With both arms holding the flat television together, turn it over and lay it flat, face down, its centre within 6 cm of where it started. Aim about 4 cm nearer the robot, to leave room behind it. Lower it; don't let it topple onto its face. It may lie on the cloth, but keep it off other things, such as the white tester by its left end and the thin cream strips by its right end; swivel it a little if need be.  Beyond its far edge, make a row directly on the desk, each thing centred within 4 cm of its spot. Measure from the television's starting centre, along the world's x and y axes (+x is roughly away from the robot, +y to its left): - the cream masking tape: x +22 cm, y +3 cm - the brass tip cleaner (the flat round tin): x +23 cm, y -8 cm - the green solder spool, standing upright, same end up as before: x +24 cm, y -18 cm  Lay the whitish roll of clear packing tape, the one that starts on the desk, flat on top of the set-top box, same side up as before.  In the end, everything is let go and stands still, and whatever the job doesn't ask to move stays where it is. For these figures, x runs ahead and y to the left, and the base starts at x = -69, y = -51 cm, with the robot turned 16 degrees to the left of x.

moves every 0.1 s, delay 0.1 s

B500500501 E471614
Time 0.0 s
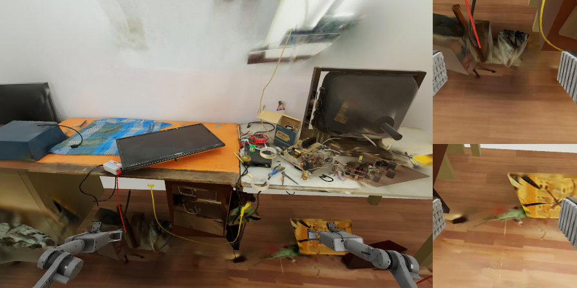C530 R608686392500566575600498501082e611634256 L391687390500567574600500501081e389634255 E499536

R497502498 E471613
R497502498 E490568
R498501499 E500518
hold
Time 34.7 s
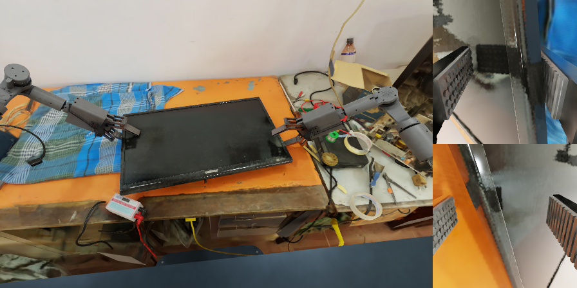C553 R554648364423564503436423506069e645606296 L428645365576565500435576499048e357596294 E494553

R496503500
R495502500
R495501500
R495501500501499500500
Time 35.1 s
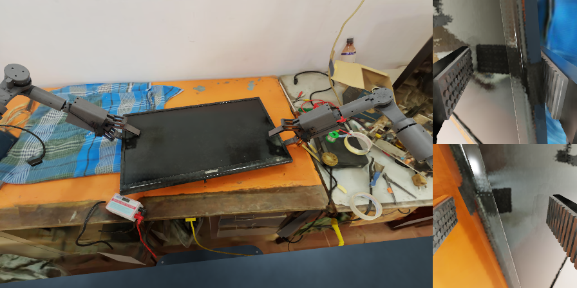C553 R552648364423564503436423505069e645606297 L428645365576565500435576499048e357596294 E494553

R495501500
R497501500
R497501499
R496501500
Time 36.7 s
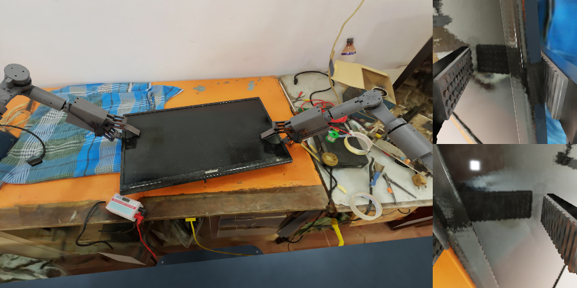C553 R547650365423564502436423502059e643606299 L428645365576565500435576499048e357596294 E494553

R501500500500500500486
R500499500500500500493
R500499500500501500493
R500500500500501500493
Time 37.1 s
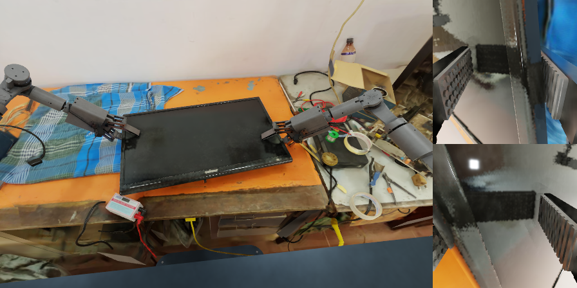C553 R547650365423564503436423501058e644606299 L428645365576566500434576499048e357596294 E494553

hold
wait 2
R500496499 L501496500499500501490
R501492499500499500490 L501491500500501501490
R501489500 L501488499
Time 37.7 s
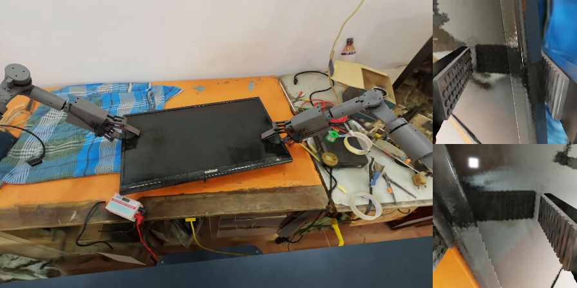C553 R547649364424564502436424502058e644605299 L428645365575567499433575497049e357595294 E494553

R500487500500499501490 L502486499500501499490
R500487500 L502485500
R501487499498499503490 L501485500499500498490
R501485499496499504490 L500484498497500496490
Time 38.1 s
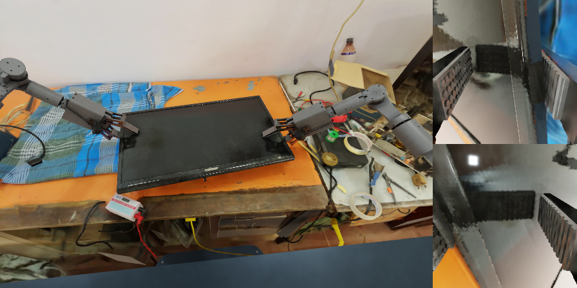C553 R547644363422562499438422504055e645604301 L428640364575566497434575494048e356594295 E494553

R501486500496499503486 L501485498497500496490
R501487500497499503486 L501487499498500497486e505500505
R501487499495500504486 L500486498496500496493e507500506
R501486498493500504486 L502484498494500495493
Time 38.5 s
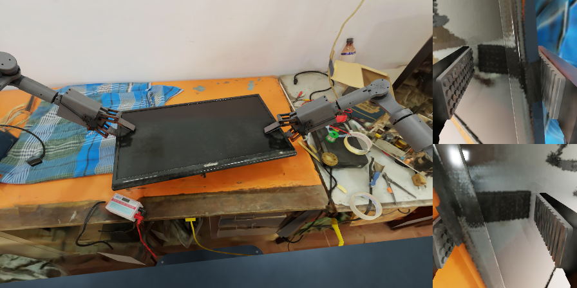C553 R547639363419558495441419508050e645602303 L427635362578562494437577489045e356593296 E494553

R501486498493500504486 L501484498493499495486
R501485499493500504486 L501484498493499495493
R501490500496500503486 L501489499497500497486
R501489500496500503486 L501489499497499496486
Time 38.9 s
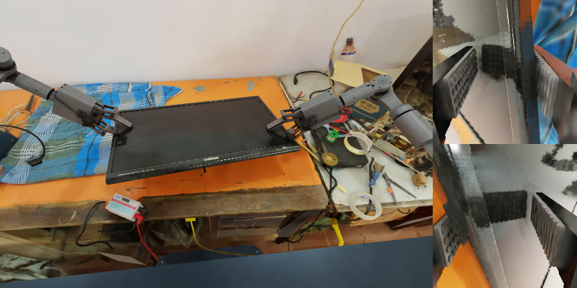C553 R548634362416553489446417516046e644601305 L427630361581557489442579481041e357591299 E494553

R501486498493501504493 L501486498494498495493
R500485498493501504493e493503503 L500485498493499495486
R500485499493501504486e491504504 L501485498493499495493
R500489500496500503493 L501490499496499497486e505502502
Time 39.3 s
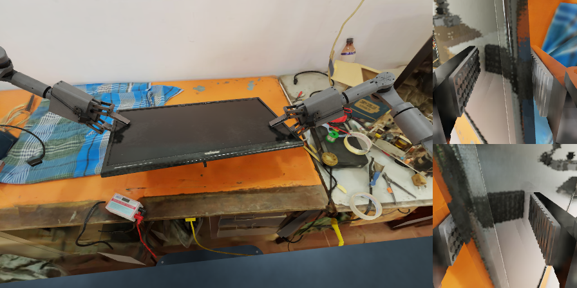C553 R549628361413547485450417525042e643601306 L427625360585550486448580471036e358590300 E494553

R500490499495500503486 L501490499497499497493e505504501
R501487499493501504493 L502486498494498495493
R501484499492502504486 L501485497493498494493
R500485498492501503486 L500486497493498495490
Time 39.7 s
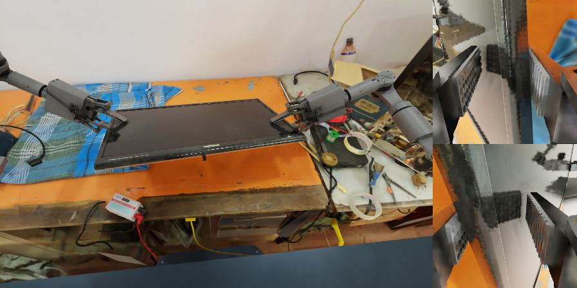C553 R549623361411541482455417533037e641602308 L426621358588544484453580462033e358590300 E494553

R500485499492501503486 L500486498493498495486
R501485499492502504486e494504501 L501486498493498495486
R501485498492502504493e494505499 L501486497493497495486
R500487499492502504486 L500487497494498495486
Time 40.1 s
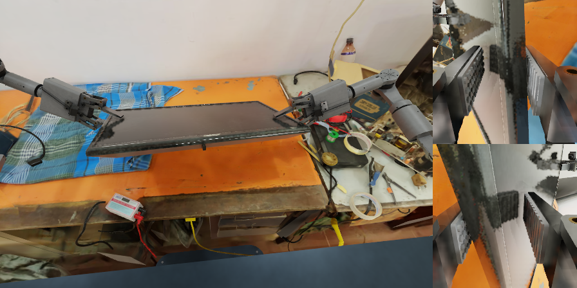C553 R549618360408534479460420544034e640602308 L426616357592536483460578451030e358590300 E494553

R500486499492502503486 L500488497493498495486
R500484498491502503486 L500487498492497495486
R500485498490503504486 L500486497492497495490
R500489499493502503486 L500489497494498496490
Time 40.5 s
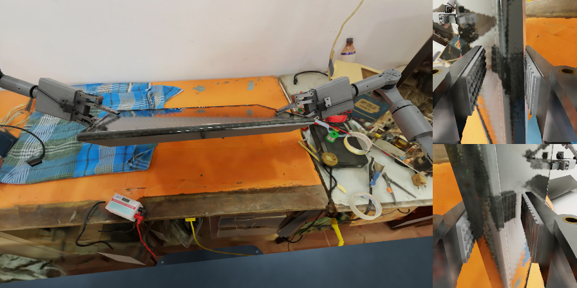C553 R549611360406527479466425556029e640602308 L426611356594528483468573440027e357591298 E494553

R501490498492502502486 L500489498494497496490
R501486498490503503493 L500486498492496495490
R501484498489503504493 L499486496491496495490
R500490499494502503493 L500491498495498497490
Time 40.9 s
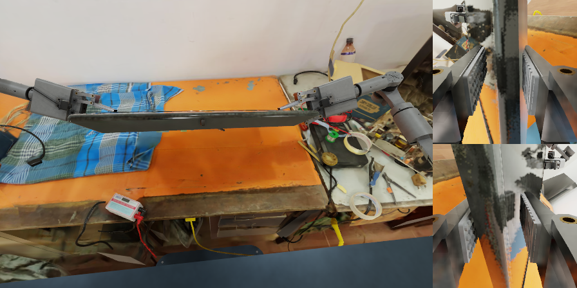C553 R549607358404520478470433568028e640604306 L426606354597520485475565428026e355593295 E494553

R500491499494503502490 L500492498494498497490
R500486498489504503490 L500487496490496495490
R501486497490503503490 L500487496491496495490
R501487498489504503490 L499488496490495495490
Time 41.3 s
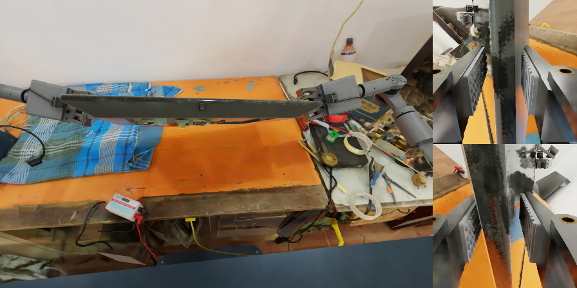C553 R550603357403515480475441577028e641605304 L425603353598514488482557420026e354596291 E494553

R500485498486505504490 L499486496487494495490e498514483
R500489498490503503490 L499490496491496497490e500510488
R501490497489504502490 L500489497491496496490
R501488497485506503490 L500487496486494496490
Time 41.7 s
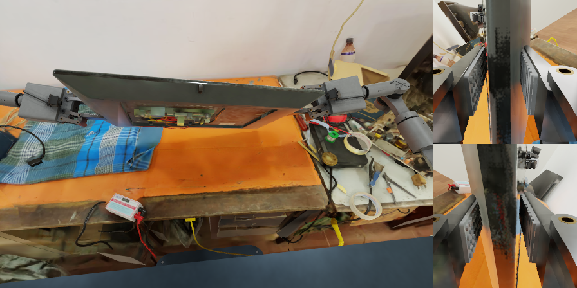C553 R550597356401507486484458589028e642607299 L425598351600507495493540409025e351600284 E494553

R501489497483506503490 L499488494484493496490
R500490497483505502490 L499490494484494496490
R500492497483505501490 L499492494484495497490
R501493497483504500490e502505487 L499493495484495498490
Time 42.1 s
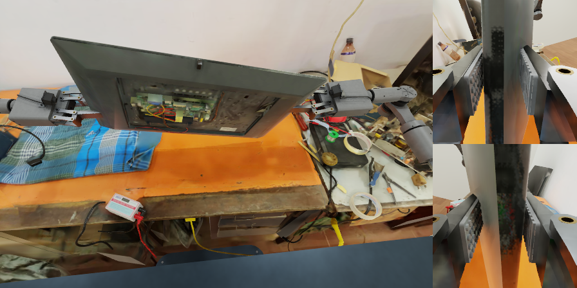C553 R550594355400502492492483598028e644609293 L425595349600502503503515401025e348603276 E494553

R501495497483503500490e501504492 L499495495484496498490
R500497498483502500490 L500497495483498498490
R500500499483501499490 L500500496483498499490
R500502499483501499490 L499501496483497499490
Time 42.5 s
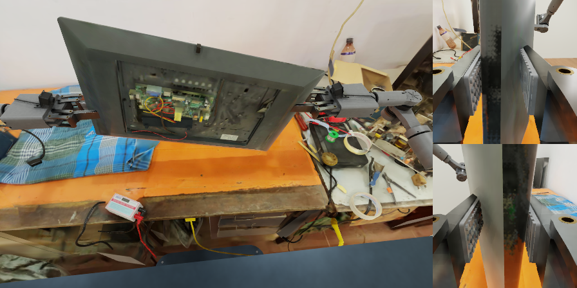C553 R550594353400502494494509599028e646609289 L425594347600502507507488401026e345604269 E494553

R500504499482503499490 L499503497483496499490e498504487
R500506500482504498490 L499505497483496499490e498505486
R500508501483505498490 L499507498483495499490
R501510501484505497490 L499510498483494501490
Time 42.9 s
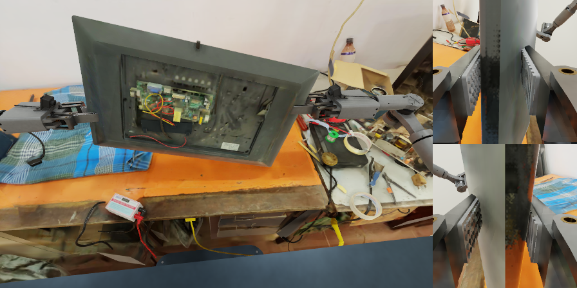C553 R550597353400504499501536593031e650608285 L425598346599504514514462408028e343604263 E494553

R501512500484505497490 L499511498484495501490
R501513501485505497490e505500489 L499512498485495501490
R501509501490503498490 L499507499490496501490
R500507501492503497490 L499507499491497501490
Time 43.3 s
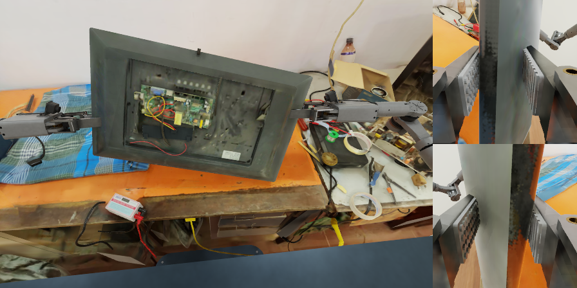C553 R550601353400508503507552585033e652608282 L425602345598509518520447417030e340604258 E494553

R500511502489505496490 L499511500488496501490
R501511501490504497490 L499510500490497501490
R501511501491503497490 L500509500490497502490
R501512502490503496490 L499511501489496502490
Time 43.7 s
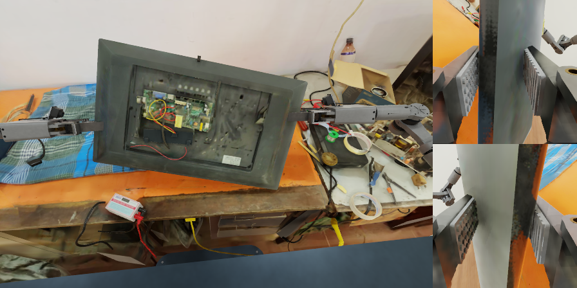C553 R550606353401515508515566574036e655606279 L424608345596515522527433430032e338602255 E494553

R501513502489504496490 L499512500489497502490e498499495
R501513501490504496490 L499512500490497502490e499499497
R501514501491503496490 L499511501490497502490
R501514502490503496490 L499513501489497503490
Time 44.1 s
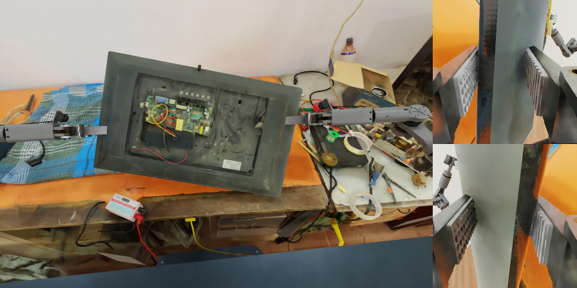C553 R550611353403521509522574563038e658604279 L424613345595522523531425442034e337601254 E494553

R501509502494502497490 L500508501493498502490
R501509502495502497490 L500507501494498501490
R501512502492503496490 L499511502492498502490
R501513501491503496490 L499513502490498503490
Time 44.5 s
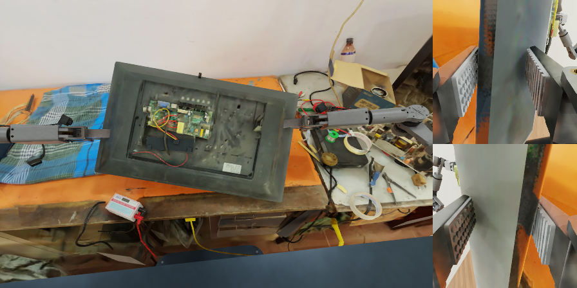C553 R550617354404527510528580553040e659602280 L424618345593528523536419453035e335599254 E494553

R501511502494502496490e500499504 L499508502493498502490
R501511503494501496490e499499505 L500508502493498502490
R501512503493502496490 L500511503491498503490
R501513503492502496490 L499512503491498503490
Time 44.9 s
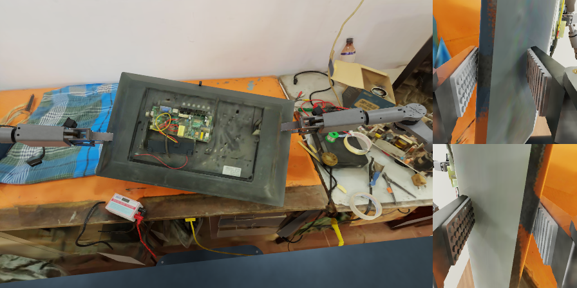C553 R550622354406534509535584542042e660600282 L423624346591535522541416464036e334597257 E494553

R501511502493502496490 L499510503492499503490
R501511502494502496490 L500509503493499503490
R501513503493501495490 L499511503492499503490e503500509
R501514503492501495490 L499512503491499503490e504500510
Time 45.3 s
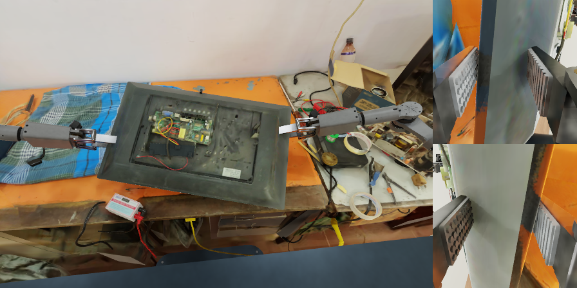C553 R551627355409541507541586531044e661598285 L423630346589542518546414476037e333595260 E494553

R501512503494501495490 L500511505493499503490
R501506502497501498490 L501504503496499501490
R500506501497501498490 L500504502496499501490
R500509502495501497490 L500507503494499502490
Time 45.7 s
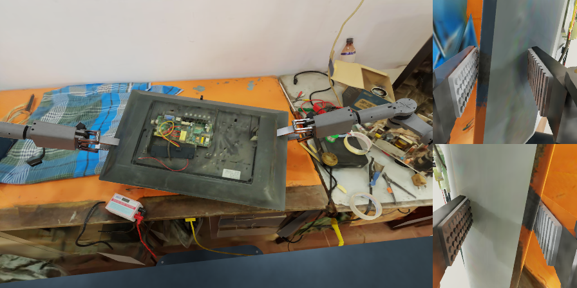C553 R551632355411546505545586523045e661596289 L423634347587547515549414483037e334595264 E494553

R501508502495500497490 L500507504494499502490
R501507502496500497490 L500505503495500502490
R501507502497501497490 L500505503495500502490
R500507502497501497490 L500505503496499501490
